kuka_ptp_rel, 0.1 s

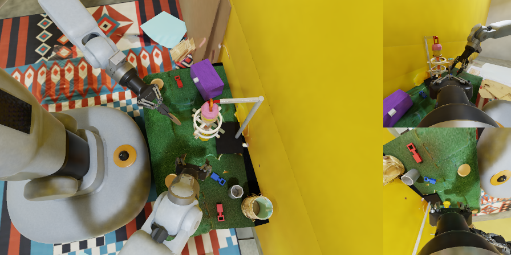R joints -4 30 -52 106 -128 38 23, 468 -94 119, 28 54 -79, -90 43 -2, 70. L joints 31 -18 45 -126 -55 -1 -8, 410 41 190, 60 -73 -34, -77 -63 -1, 2. Camera 422 -247 848, 7 34 -94, 98 -19 0

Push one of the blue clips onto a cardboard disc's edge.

R: PTP_REL {A1 4.36, A2 2.94, A3 -3.41, A4 -3.39, A5 -6.12, A6 -0.15, A7 7.57}
R: GRIP(69.9)
L: GRIP(0.0)
